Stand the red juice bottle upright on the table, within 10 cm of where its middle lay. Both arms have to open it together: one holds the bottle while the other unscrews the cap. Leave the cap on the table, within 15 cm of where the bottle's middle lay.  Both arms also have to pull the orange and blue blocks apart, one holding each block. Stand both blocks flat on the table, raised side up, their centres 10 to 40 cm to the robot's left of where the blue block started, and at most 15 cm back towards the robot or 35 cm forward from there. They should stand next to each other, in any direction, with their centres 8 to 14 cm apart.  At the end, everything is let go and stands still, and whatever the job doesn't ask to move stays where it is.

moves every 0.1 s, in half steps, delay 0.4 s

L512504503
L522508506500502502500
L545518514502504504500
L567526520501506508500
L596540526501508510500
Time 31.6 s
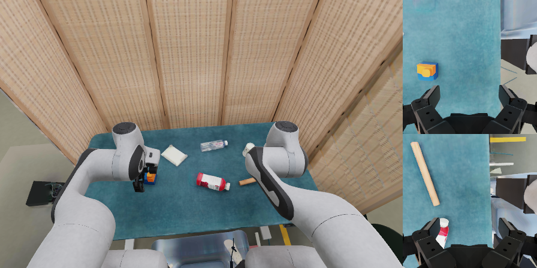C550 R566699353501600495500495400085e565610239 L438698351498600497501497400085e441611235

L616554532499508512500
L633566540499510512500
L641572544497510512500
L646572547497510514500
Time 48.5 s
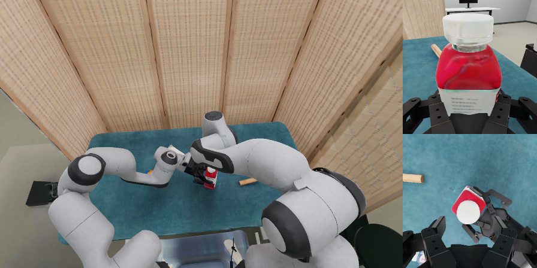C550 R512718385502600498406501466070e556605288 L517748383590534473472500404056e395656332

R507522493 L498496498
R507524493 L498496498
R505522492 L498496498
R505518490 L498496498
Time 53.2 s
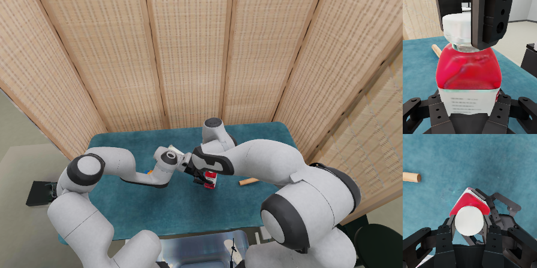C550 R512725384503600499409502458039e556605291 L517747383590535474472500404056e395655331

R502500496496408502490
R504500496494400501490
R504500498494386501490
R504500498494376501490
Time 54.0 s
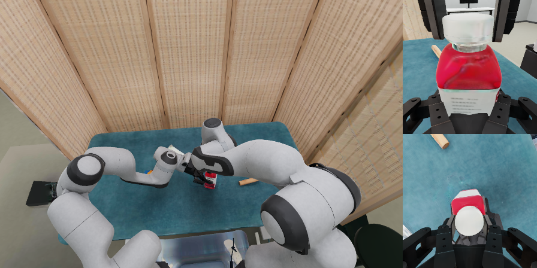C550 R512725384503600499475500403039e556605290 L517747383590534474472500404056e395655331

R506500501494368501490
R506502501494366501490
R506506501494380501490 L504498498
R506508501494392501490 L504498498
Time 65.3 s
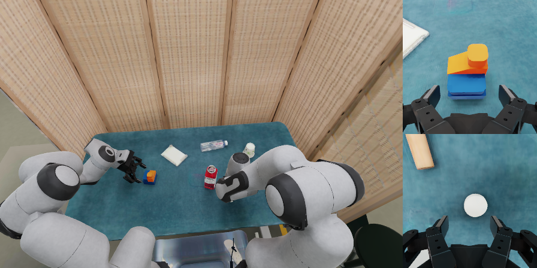C550 R537754366496600498507498400061e560607294 L419758391564577493490500401085e389631306

R413380434501504508500 L527534494
R392396424501504510500 L518524496
R380408421501508512500 L510514495
R367422432501510512500 L504508496
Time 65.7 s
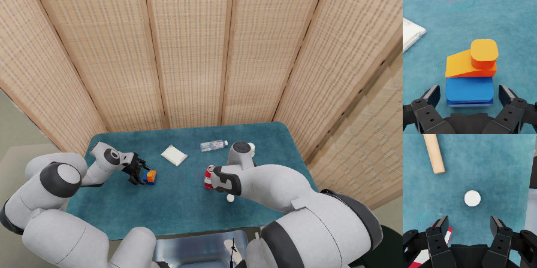C550 R535734364500600499507499400061e553604270 L423764392564576493489500401085e388635309

R359432441501512512500 L500504496
R350452467499512512524 L498504496
R345468486497510512524 L500504496
R346490515495510512523 L500504496
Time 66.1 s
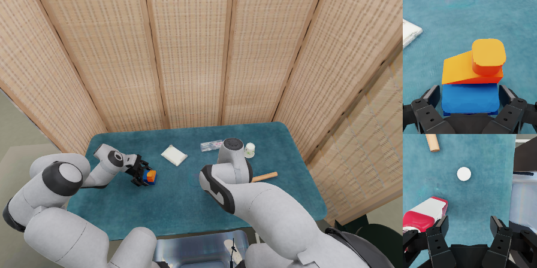C550 R518720356495600500504501400061e551606253 L426766392564576493489500401085e388636310

R344512537493508513511 L500504496
R348532561491508513500 L500504496
R357546578489506511500 L500504496
R356550586489506513500 L500502496
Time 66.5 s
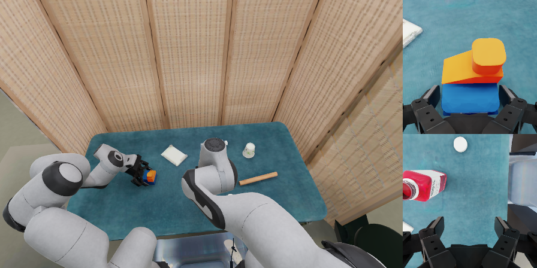C550 R497713354492600505500505400085e551607253 L426766392564576493489500401085e388636310

R352550587487506515500 L500502496
R348550583487506515500
R346550581487506515500
R345552577489506515500
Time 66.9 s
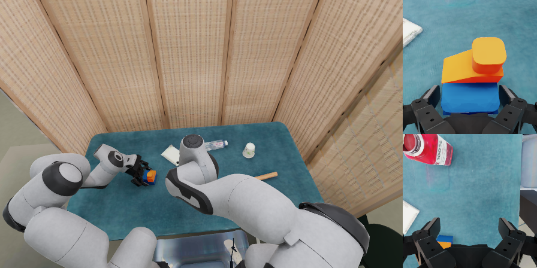C550 R478717364490599507496506400085e550606274 L426767392564577494490500401085e388636310

R347552573489504511500
R356558566491504507500
R364560560494504503500
R392564545
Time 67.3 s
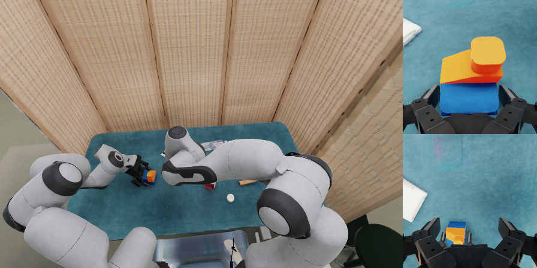C550 R459723378483599505492504400085e551612305 L426767392564577494490500401085e388636310

R415566533
R442556517
R461544507
R476520498
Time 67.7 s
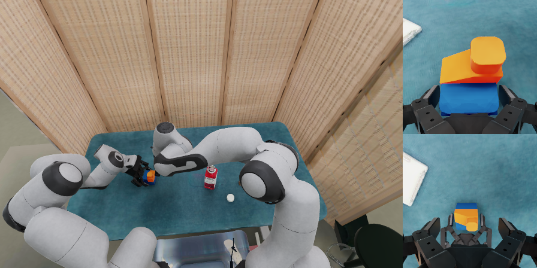C550 R441732389478598503490501401085e545625325 L426767392564577494490500401085e387636310

R484502495
R487492493
R489488491
R489490489
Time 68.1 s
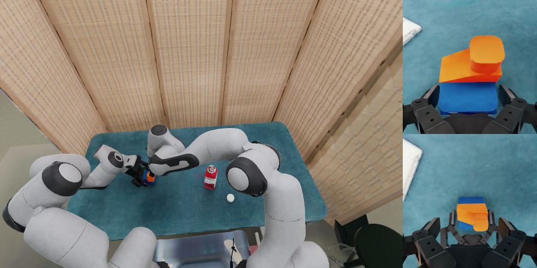C550 R435742392478598501490499401085e540633331 L425767391564577494490500400085e387636310

R491490487
R491492487
R491492487
R491492487
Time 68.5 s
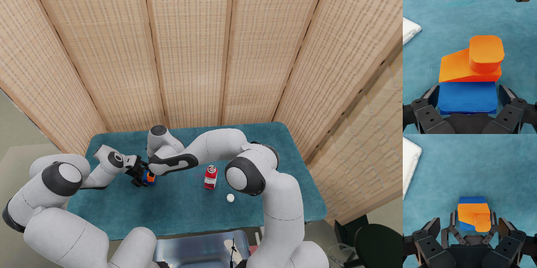C550 R434741392478598501490499401085e539635332 L426767391564577494490500401085e387636310

R491492487
R491492487
R493492489
R497492494
R502494498
R506494501
R508496501
R508496501
R506496499
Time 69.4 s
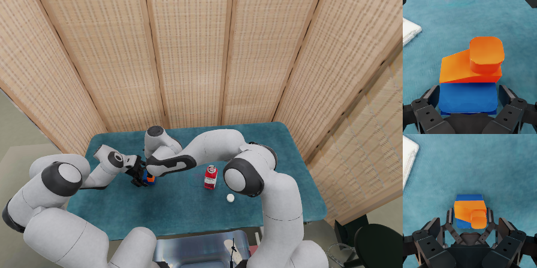C550 R432741391480598501490499401085e538635331 L425767391564576494490500401085e387636310

R506496499
R506496499
R506496499
R506496499
R506496499
R506498499
R504498496
R504500496
R502502496
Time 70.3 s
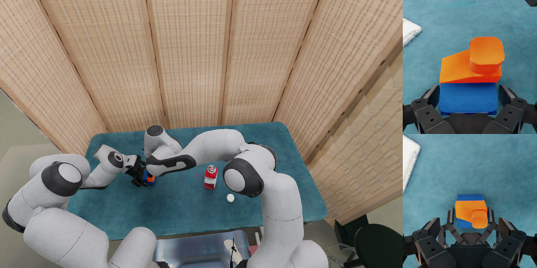C550 R432741391480598502490500401085e537635331 L426767391564576494490500400085e387636310

R503502494
R503502494
R498512496 L500500500500500500460
R494520495 L500500500500500500460
R488536495 L500500500500500500460
R480548494 L500500500500500500460
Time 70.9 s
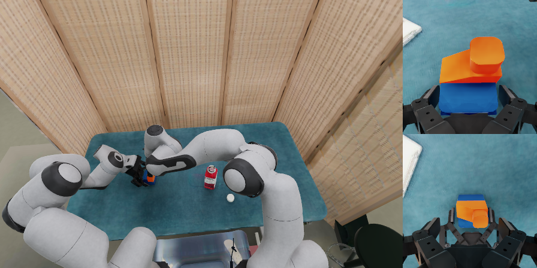C550 R433740392480598502490500401085e537634331 L426767391564576494490500400085e387636310

R476558496 L500500500500500500460
R470564497 L500500500500500500460
R470564503499500508500 L500500500500500500460
R469562507499500508500
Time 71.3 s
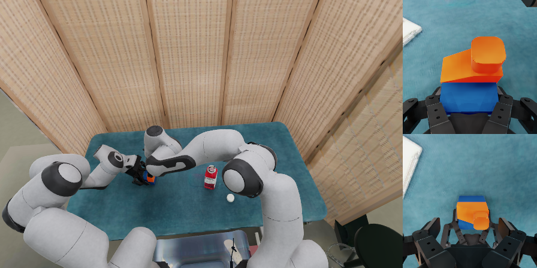C550 R433742391482598502490500401085e536635331 L426767391564576494490500400061e387636310

R471548510499500508500
R471542510499500508500
R471536510499500508500
R473534510499500506500
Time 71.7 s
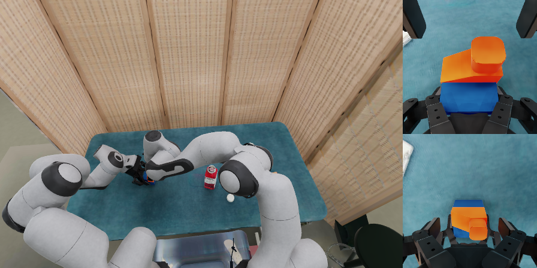C550 R432749390483598502490500400085e534637332 L426767391564576494490500400061e387636310

R473534510499500506500
R473534510499500506500
R473534508499500506500
R473536508499502508500
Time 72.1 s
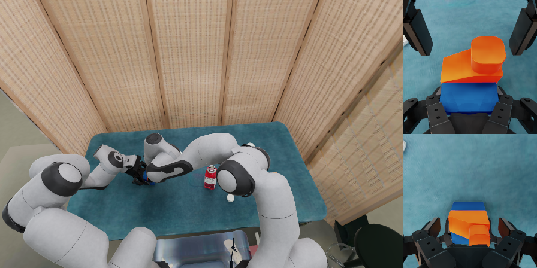C550 R431753390482598502491500400085e533640333 L426767391564576494490500400061e387636310

R475532508499502508500
R477526508499502506500
R477520508499500506500
R477516508499500506500
